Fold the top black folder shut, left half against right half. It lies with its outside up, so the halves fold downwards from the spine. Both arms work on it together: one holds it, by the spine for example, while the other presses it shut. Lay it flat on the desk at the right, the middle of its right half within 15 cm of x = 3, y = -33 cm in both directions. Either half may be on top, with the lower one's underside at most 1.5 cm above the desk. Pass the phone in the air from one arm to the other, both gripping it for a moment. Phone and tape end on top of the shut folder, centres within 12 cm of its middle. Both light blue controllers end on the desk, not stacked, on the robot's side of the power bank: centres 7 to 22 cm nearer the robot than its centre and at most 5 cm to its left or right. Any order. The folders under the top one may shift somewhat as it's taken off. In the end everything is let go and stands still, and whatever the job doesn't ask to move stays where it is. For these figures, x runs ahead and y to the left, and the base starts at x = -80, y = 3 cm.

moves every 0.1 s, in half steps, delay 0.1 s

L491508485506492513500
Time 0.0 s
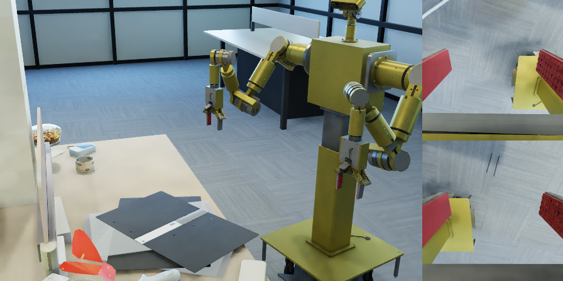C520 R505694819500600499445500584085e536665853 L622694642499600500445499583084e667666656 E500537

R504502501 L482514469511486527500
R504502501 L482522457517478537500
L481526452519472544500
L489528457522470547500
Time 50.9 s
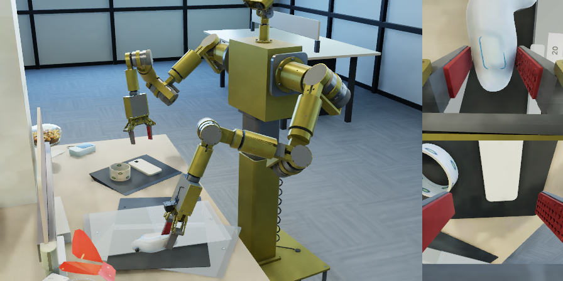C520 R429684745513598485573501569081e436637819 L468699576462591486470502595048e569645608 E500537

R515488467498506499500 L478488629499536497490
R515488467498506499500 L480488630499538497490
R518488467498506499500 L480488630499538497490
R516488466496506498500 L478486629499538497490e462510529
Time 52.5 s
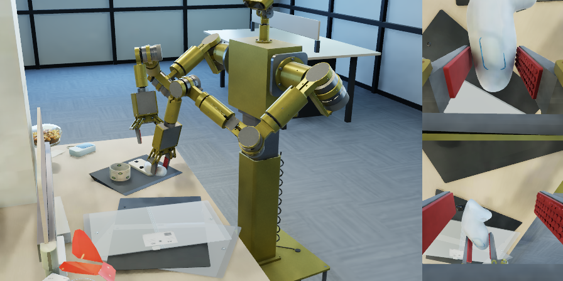C520 R441674718512596476585502552078e440625804 L452688686478595521573502569048e533638640 E500537

R507494488 L484486610499530497490
R505496491498502499500e491484504 L488488586499524497490
R502500496e488486509 L492494544500512500490
L498496512
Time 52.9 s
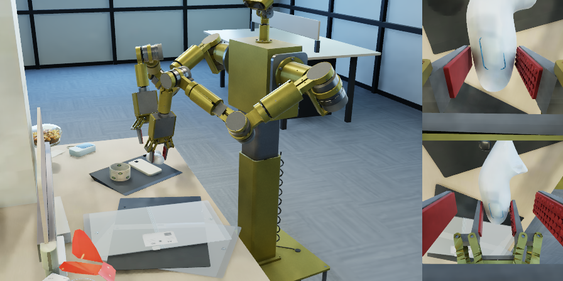C520 R442673715513596476586501551077e440622803 L449686707484596525585501552048e525631652 E500537

hold
hold
hold
R506514494
R510526490501498498500
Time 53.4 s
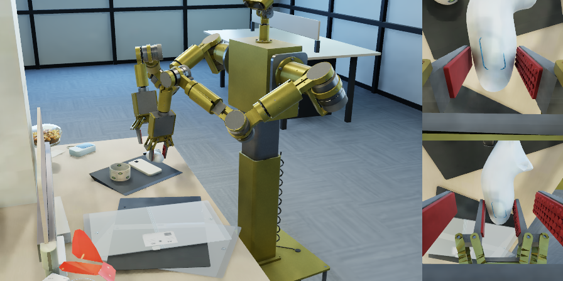C520 R442674715513596476586502551077e440622804 L448685708484595525586501552048e524630653 E500537

R512546490
R511560492502496501500
R508556498
R504546500
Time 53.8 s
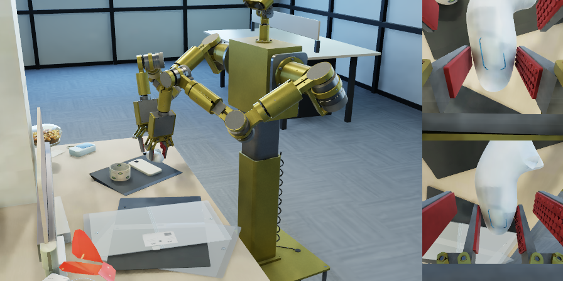C520 R444683713513596476585501553077e441626803 L448685708484595525586501552048e524630653 E500537

R502526501500500500461
R500508500500500500461
R500502500500500500469
R500500500500500500487
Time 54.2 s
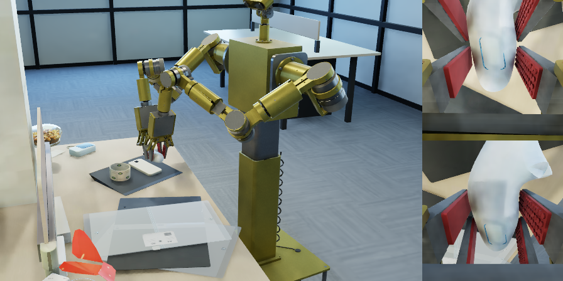C520 R444687713513596477585501553051e442629804 L448685708484596525586501552048e524630653 E500537

R500500500500500500487
R500502500500500500487
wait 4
L500502500500500500526
L500500500500500500526
L500500500500500500523
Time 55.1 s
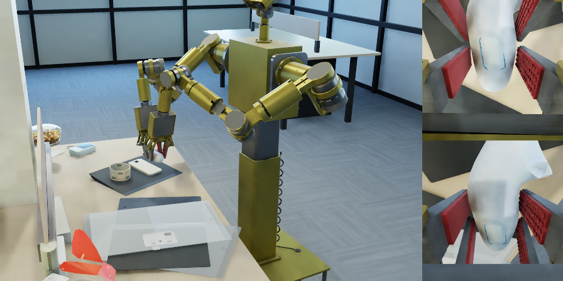C520 R444687713513596477585501553051e442629804 L448685708484596525585501552057e524630653 E500537

L500500500500500500508
R492500511 L503480495
R483502523500502500490 L507458488
R468504542500504500490 L521458457499494502500
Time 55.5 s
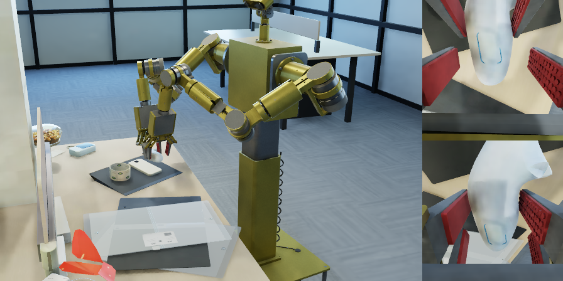C520 R443687715513596477585502553051e441629805 L449683707484596525586501552071e525630652 E500537

R457506559503504499490 L533468429499486502500
R451508567504506500490 L541486406501480503505e538522421
R450508568502506501490 L546496397501478503505e550530415
R450506568502504501490 L551508384499476502507
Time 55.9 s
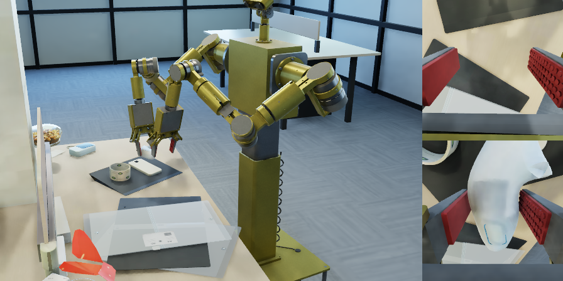C520 R434688727512597478587501550051e436632814 L456677692480595523579502561072e530632640 E500537

R450506568502504501490e488524548 L553514381501474503506
R450506568502506501490e491524547 L553518376502474501506
R453508568502506501490 L553518376502472501505
R452508569502506501490 L553516376501472503500
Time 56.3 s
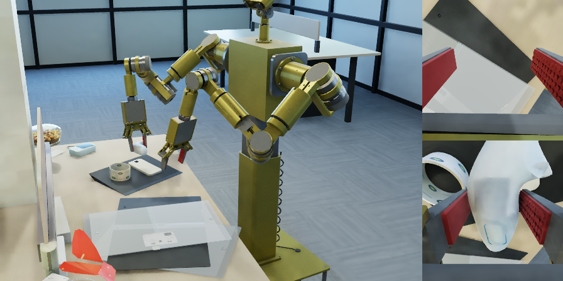C520 R424689741510597479588501547051e433635825 L467679667474595519566503575077e544640624 E500537

R450508568503506499490 L553518376501472503500
R450506568503504499490 L553518376501472503500e581532459
R450506568502504501490 L553516376501472503500e580528466
R450506568504506502490 L553516379501472503500
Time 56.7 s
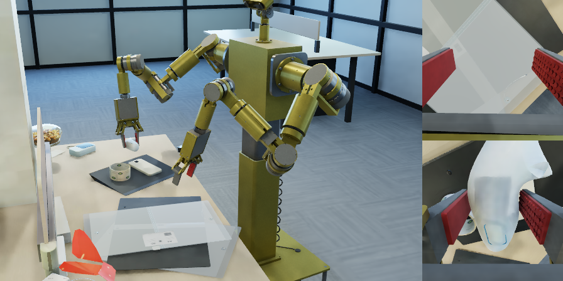C520 R414691755510598480590500544051e431636836 L478682641469594514549503587078e562646613 E500537

R452506569504506502490e498510542 L554516377499472502500
R452508569502506501490e501510541 L558518379500472500500
R452508569 L560518380502474501500
R451506571502506501490 L561516381501474503500
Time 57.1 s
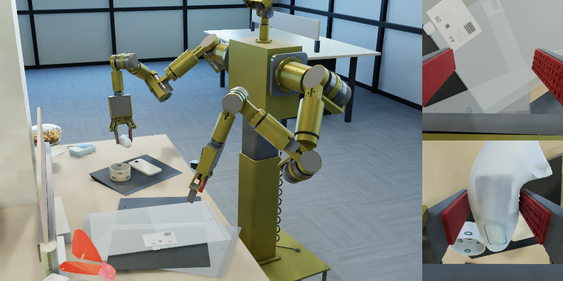C520 R404692770508598481591500541051e430637846 L489685615465593508530503595078e579649607 E500537

R450506568504506502490 L562516379501472503500
R450506568503506499490 L562516379501472503500e559514500
R452506569503506499490 L561516381502472501500e550512504
R452506569502506501490 L558518384502470501500
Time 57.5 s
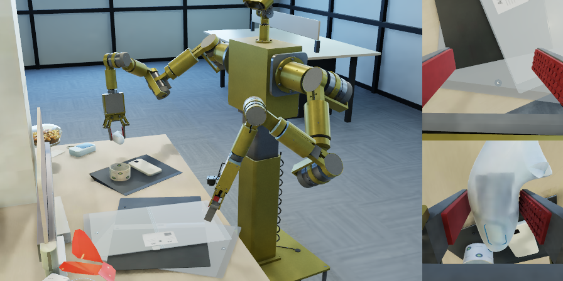C520 R394693784507598483593499538051e429635854 L502688590461592501510503599078e594650605 E500537

R451506569502506501490e501498528 L558516379501472503500
R451506569504506502490e501498523 L558516379501472503500
R452506568502506501490 L558516379501472503500
R450506568502506501490 L557516381501472503500
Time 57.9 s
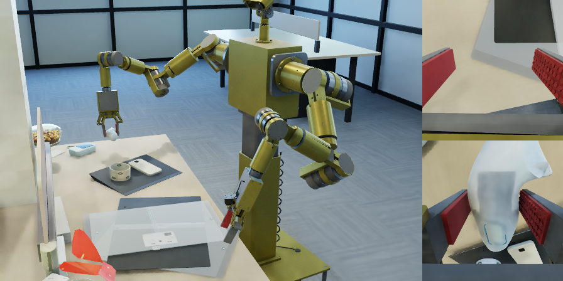C520 R384694798506599484594500535051e429634861 L514691564460591494489502599078e602649604 E500537

R450506568503506499490 L557514381502472501500
R451504569503504499490 L557514381502472501500
R451504569502506501490 L556512378501472503500e495480488
R452504568502506501490 L557514381499472502500e490474485
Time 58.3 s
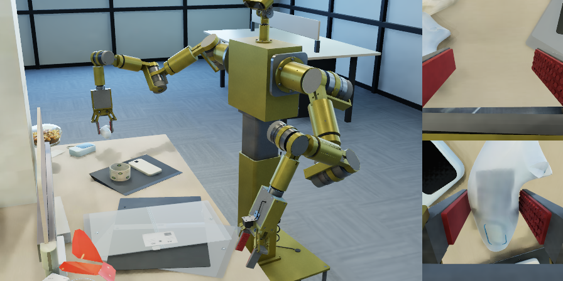C520 R373696813506599486595499532051e428630865 L526695539461591487469501595078e605645602 E500537

R454504564504506502490 L554512382501472503500
R466504547 L546510402501478503500
R478502533 L537506422501482503500
R489500517 L519502460500492500500
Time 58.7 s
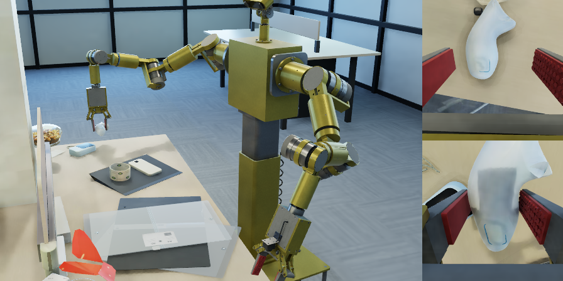C520 R365696825505599487596499529051e428626867 L536697516463590480452500588078e603639598 E500537

R495500504e499504493 L504498488
Re500506491
hold
hold
